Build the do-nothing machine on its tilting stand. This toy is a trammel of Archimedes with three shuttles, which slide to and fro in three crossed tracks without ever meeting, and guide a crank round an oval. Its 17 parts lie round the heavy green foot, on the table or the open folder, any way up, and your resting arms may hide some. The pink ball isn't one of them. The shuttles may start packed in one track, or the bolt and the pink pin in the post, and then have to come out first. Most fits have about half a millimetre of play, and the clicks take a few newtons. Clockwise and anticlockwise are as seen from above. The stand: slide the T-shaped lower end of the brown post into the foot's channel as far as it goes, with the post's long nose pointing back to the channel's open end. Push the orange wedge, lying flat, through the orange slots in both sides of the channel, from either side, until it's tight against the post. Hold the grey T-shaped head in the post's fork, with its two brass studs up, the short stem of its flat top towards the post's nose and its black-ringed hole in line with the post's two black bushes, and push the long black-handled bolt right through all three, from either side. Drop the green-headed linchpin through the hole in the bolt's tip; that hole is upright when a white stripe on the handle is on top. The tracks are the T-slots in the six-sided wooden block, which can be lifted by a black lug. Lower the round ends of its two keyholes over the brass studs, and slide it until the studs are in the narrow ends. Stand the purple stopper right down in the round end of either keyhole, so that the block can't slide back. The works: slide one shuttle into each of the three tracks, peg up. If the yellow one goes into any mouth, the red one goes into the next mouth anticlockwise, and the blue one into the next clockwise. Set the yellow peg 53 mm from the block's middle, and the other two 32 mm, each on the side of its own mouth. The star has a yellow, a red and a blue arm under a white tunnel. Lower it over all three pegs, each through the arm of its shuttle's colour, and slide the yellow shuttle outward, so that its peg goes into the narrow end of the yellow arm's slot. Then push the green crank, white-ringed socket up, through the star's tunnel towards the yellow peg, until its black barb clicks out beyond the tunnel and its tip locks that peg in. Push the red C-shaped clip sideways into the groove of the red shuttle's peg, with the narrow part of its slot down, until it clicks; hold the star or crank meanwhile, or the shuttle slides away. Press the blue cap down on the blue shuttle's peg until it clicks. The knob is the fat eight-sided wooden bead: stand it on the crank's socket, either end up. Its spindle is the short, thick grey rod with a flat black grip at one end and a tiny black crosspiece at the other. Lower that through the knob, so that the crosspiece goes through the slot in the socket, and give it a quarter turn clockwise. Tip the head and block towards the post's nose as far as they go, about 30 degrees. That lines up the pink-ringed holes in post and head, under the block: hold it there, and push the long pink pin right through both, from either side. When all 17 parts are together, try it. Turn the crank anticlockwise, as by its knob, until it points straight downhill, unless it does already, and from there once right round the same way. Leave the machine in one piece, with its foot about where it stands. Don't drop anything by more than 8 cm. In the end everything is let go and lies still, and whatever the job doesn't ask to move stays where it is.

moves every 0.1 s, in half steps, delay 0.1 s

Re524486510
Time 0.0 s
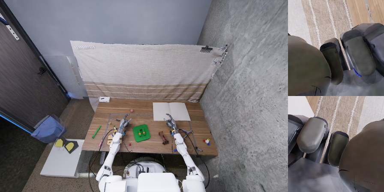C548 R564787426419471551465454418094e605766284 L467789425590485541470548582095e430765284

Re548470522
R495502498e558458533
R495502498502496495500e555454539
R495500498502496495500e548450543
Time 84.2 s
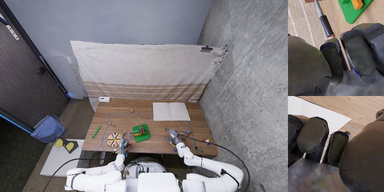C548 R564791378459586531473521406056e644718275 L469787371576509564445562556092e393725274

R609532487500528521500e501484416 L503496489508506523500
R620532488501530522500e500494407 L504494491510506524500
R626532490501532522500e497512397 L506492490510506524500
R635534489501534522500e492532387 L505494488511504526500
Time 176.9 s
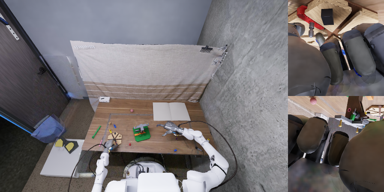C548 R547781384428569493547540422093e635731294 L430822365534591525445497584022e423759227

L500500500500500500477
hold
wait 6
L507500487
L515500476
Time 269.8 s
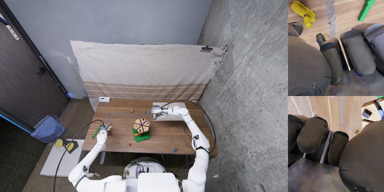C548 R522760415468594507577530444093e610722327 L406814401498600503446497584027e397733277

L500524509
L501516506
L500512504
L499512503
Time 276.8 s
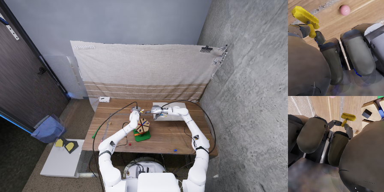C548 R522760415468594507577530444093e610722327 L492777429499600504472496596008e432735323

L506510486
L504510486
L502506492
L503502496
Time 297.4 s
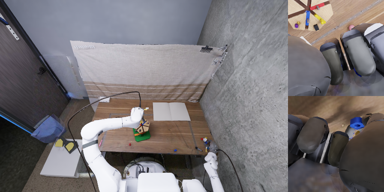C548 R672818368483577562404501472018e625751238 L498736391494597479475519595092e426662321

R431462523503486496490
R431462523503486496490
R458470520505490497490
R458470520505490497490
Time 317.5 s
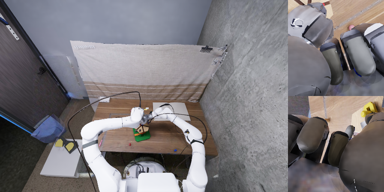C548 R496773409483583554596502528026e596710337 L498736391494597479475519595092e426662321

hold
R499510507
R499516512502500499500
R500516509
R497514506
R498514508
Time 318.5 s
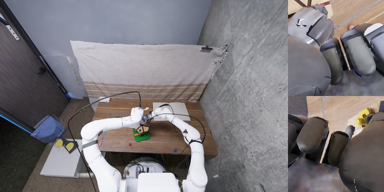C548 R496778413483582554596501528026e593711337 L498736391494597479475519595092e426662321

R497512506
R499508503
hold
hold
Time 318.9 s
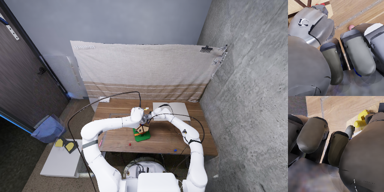C548 R495779413483582554596501528026e592712338 L498736391494597479475519595092e426662321

hold
R500500500500500500473
R500500500500500500473
hold
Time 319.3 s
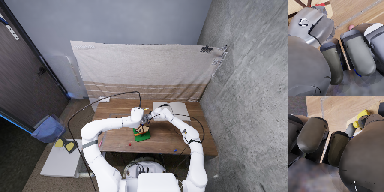C548 R495779413483582554596501528008e592712338 L498736391494597479475519595092e426662321

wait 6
R499500503
R500500504
R498500505
R499500507
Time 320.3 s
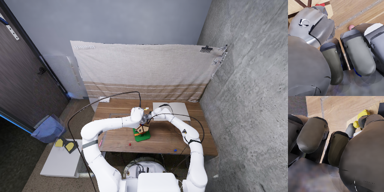C548 R495779414483582554596502528008e591711338 L498736391494597479475519595093e426662321

R499500507500498500496
R500498509
R498498510
R498498510
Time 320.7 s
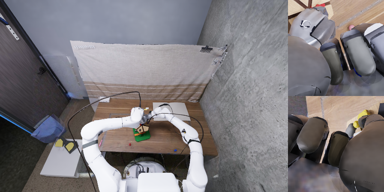C548 R495779415482583553596502529008e590711338 L498736391494597479475519595093e426662321

R498498510501500502496
R499498512
R500498509
R499498507501498502496
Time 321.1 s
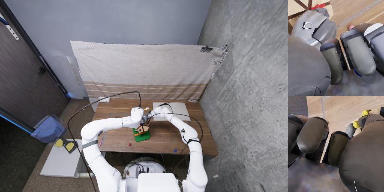C548 R495779416482582554596502529008e589711338 L498736391494597479475519595093e426662321

R499498507
R499498507
R500498504
R500498504
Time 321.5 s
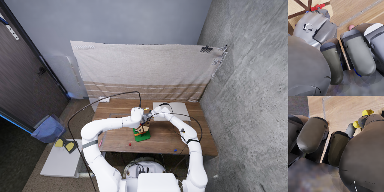C548 R494779417481582553595503530008e588711339 L498736391494597479475519595093e426662321

hold
hold
hold
hold
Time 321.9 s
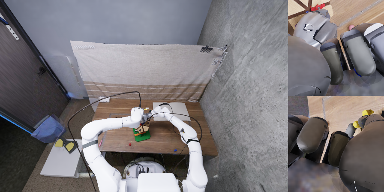C548 R494779417481582553595503530008e588711339 L498736391494597479475519595093e426662321

R501498502500500500523
R501498502498500501523
R501498502498500501515
hold
R496500497
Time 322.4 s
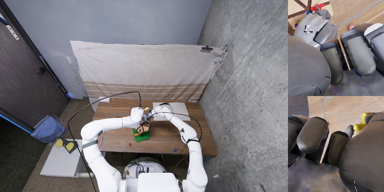C548 R495779418481582553595503530025e587710339 L498736391494597479475519595093e426662321

hold
hold
hold
hold
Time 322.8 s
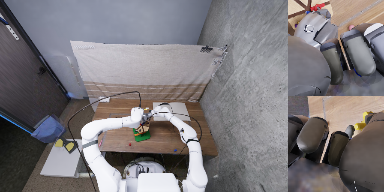C548 R494779417480583553595504530025e587709339 L498736391494597479475519595093e426662321

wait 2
Re505472504
Re502442508
R515502510504500495500e496424509
R517500511504502495500e487420505
R511494512505502497500e486440503
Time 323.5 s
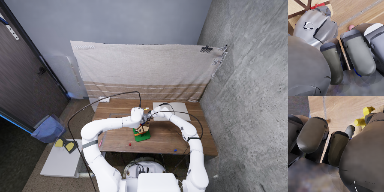C548 R493781415480584551595505531025e586702340 L498736391494597479475519595093e426662321

R509484520506502499500
R506482520
R501484515502504504500
R500488509
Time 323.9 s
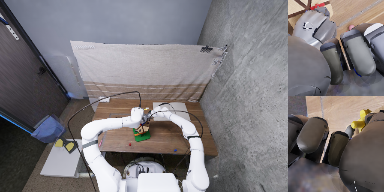C548 R494780417481583553595503530025e585697340 L498736391494597479475519595093e426662321

R502496504
hold
hold
hold
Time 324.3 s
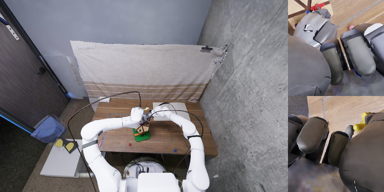C548 R495779417481583553595503530025e585695340 L498736391494597479475519595093e426662321

hold
L475518500502494499464
L448532500504488500464
L452532499502490499486
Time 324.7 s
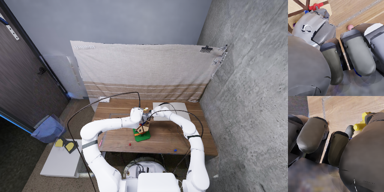C548 R494779417481583553595503530025e585695340 L493738392495598480472517594055e423664321

L455534497502490499500
L445536500504488500500
L436544495503486501500e467518481
R501484497 L436546495502486499500e469518480
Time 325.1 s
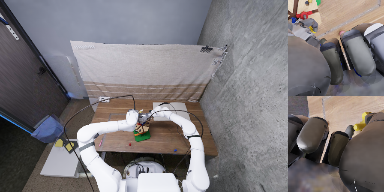C548 R494779417481583553595503530025e585695340 L484745392496598483465515592056e417668318

R502468495 L435542496504486500500
R504456495 L433542497504486500500
R503456494500502504518 L436546495502486499500
R502460490498504510518 L435546496504484498500
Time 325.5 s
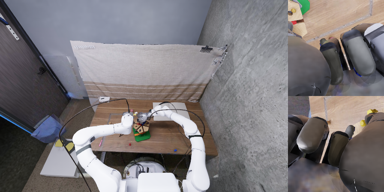C548 R494773415480583553595504530034e588692340 L471752392498599486456512589056e411673314

R504466486497504511509 L435546496504486498500
R502470478494506514500 L435548494502486499500e472524474
R497470472492506520500 L435548494504486500500e475520475
R497474470493508522500 L435542496504486500500
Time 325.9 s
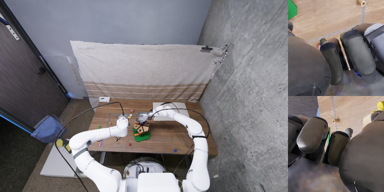C548 R493767411473582550595515526042e595691338 L459760392500599490448509585056e405680310

R501480468493508524500 L435542496504484498500
R499480464491508525500 L435546496504484498500
R500482466490510524500 L436546495502486499500
R499482464490508524500 L436544495503486501500
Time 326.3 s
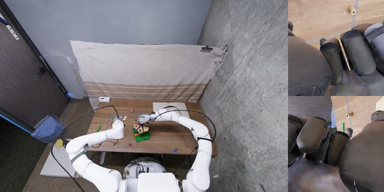C548 R491762404463580548593532519042e605695334 L447768392502600493440507580056e401686304

R498480462491508525500 L433546497504484500500
R499482464491510525500 L432546495504484498500e483518473
R498482462491508525500 L435544496504484498500e486512474
R498482462490508524500 L433542497504486500500
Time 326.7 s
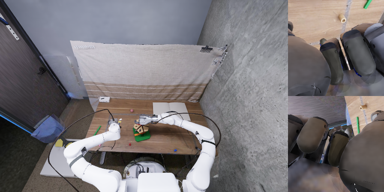C548 R490757397452575546586549512042e613699330 L434776392503600497432504573056e397691299

R496482463490508524500 L433542497504486500500
R496482463491508525500 L431548494504484498500
R495482462491510525500 L432548495504484498500
R497484461490510524500 L435544496504484498500e494510485
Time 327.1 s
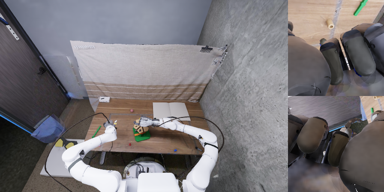C548 R488752390442568545577563503042e619705325 L422784392503600501426502567056e395694295

R497484461490508524500 L435542496504484498500e496504488
R496482463490508524500 L430542496504486500500
R495482462490508524500 L430542496504486500500
R494482460491508525500 L431546494503484501500
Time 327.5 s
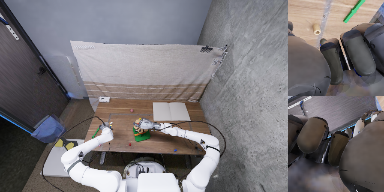C548 R487748383434561544566575495042e623710321 L409791393504600506420500560056e394697293

R494484460491508525500 L431546494502484499500
R494486460490506524500 L433542497504484500500
R495488464491506521500 L433542497504484500500
R495488469492506518500 L433544497504486500500
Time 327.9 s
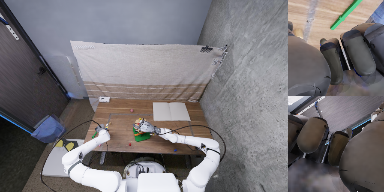C548 R485743377427552545552584488042e625716318 L397800392504600509414499551056e394700292

R496488471492504518500 L433542497504486500500
R499496480494502510500 L432542495504484500500e506504511
R501502493 L437540497504486500500e506502515
L444532498503490501500
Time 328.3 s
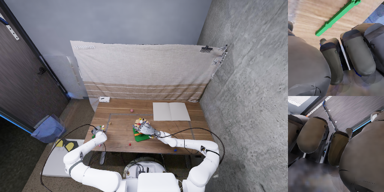C548 R484742373424548544545588483042e625719316 L385807393504599513409498542056e395702293

L458526498503492501500
L469522496502492499500
L474518498502494499500
L476514502503494501500
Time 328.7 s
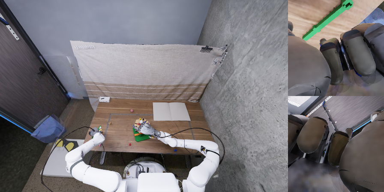C548 R484742373424548544545587483042e625719316 L378812392503599515407498537056e395703294

L480512501
L485510501
L487508500500498500500
L487508500500496500500
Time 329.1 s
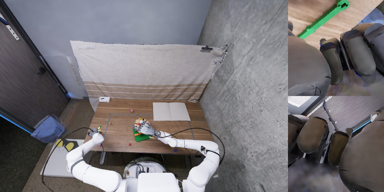C548 R485742373424548544545587483042e625719316 L374814392503599515406497535056e396704295

L488508499e505496513
L489506501e506494511
L491502500
L496500500
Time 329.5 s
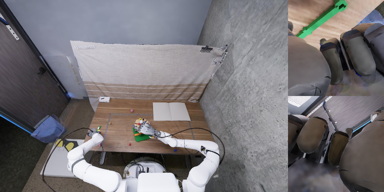C548 R485742373424548544545587483042e625719316 L372815392502599516406497534056e396703297

hold
hold
L488514516502498499475
L476526531502498499475
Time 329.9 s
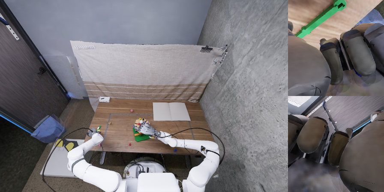C548 R485742373424548544545587483042e625719316 L372816394503599516406497534042e397704299

L471532536501500502490
L474530532
L482522521
L487522514
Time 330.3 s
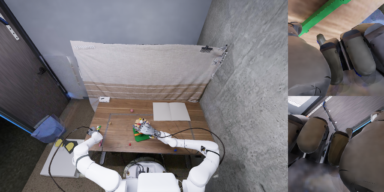C548 R485742373424548544545587483042e625719316 L367821400502599517406496534031e401708305

L492522511
L498524508
L498516505
L499514503
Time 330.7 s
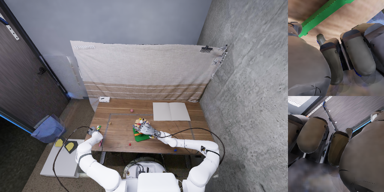C548 R485742373424548544545587483042e625719316 L366825402502599517406496534031e403711308

L499514503
L501516502
L501512502
L501510502
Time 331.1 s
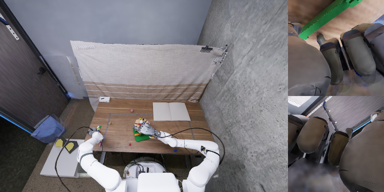C548 R485742373424548544545587483042e625719316 L366827402502599517406496534031e405712309

L501510502
L503508501
L502504499
hold
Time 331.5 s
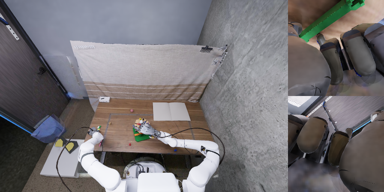C548 R485742373424548544545587483042e625719316 L366828402502599517406496534031e405713310

hold
hold
L501500502502498499469
L500500500502498499469
L500500500500500500491
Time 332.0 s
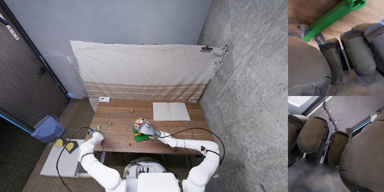C548 R485742373424548544545587483042e625719316 L366828402502598517406496533011e405713309

L500500500500500500491
L500500500500500500491
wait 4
L500476500
L500452500
L503438501500500496491
L512440501498500492491
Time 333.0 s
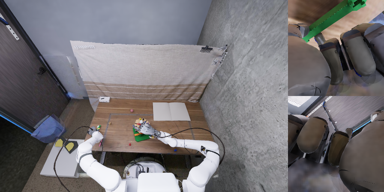C548 R485742373424548544545587483042e625719316 L367822402503599516406498533011e403709307

L531444499495500482491
L549446499493500474491
L562446497492500468491
L566446497490500464491
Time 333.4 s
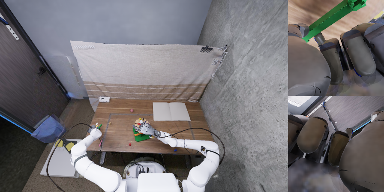C548 R485742373424548544545587483042e625719316 L376812401520597511407516533011e399701302

L569446497490498464491
L567444498490498464491
L572444498489500463491
L568444500492500464491
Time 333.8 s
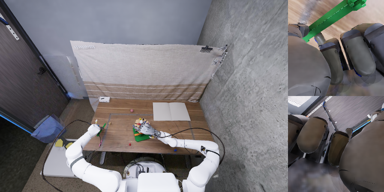C548 R485742373424548544545587483042e625719316 L391803398545589502415543530011e397695299

L568446500492498464491
L566448497489498463491
L564446497490498464491
L565446499490498464491
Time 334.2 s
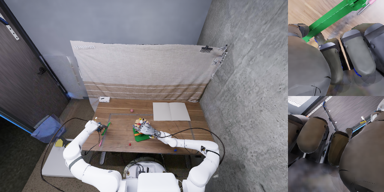C548 R485742373424548544545587483042e625719316 L406794397567574496429566525011e397692299

L570448499490500464491
L567450498488500465491
L567452498488500465491
L567452498490498464491
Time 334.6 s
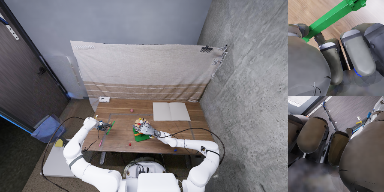C548 R485742373424548544545587483042e625719316 L421784396584553490449584518011e398690301

L568454496489498463491
L567456494487500464491
L567456494487500464491
L567458494487500464491
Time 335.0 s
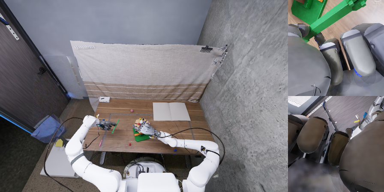C548 R485742373424548544545587483042e625719316 L435774394595527487474596511011e400690304

L567458494488500465491
L569460493488498465491
L571458494487500464491
L570460492487500464491
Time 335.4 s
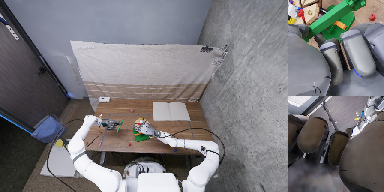C548 R485742373424548544545587483042e625719316 L450765392599500486500600502011e402691307

L570460492487500464491
L571460489487500464491
L570460492487500464491
L571460489487500464491
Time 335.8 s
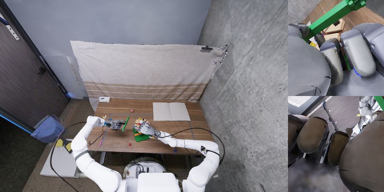C548 R485742373424548544545587483042e625719316 L464756391596473488526596494011e403694310

L565466490488502470491
L558472490490502473491
L534484496494502485491
L512498496
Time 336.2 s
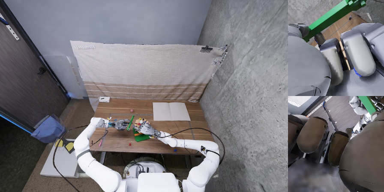C548 R485742373424548544545587483042e625719316 L474750390589456490543589488011e404696312

hold
hold
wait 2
R487510509502498504491
R474518519505496504491
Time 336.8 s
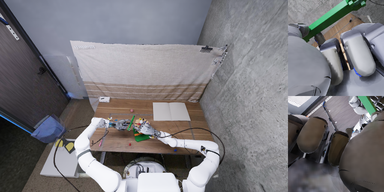C548 R484742374424547544545588484039e623720317 L474750390589456490543589488011e405697312

R465524523505494504500
R462520522505494504500
R475514513
R477510508
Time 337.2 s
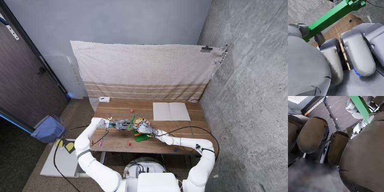C548 R479746378421544544543589487034e618723321 L474750390589456490543589488011e405697312

R475510509501496502500
R477508508
R480508506
R482506505
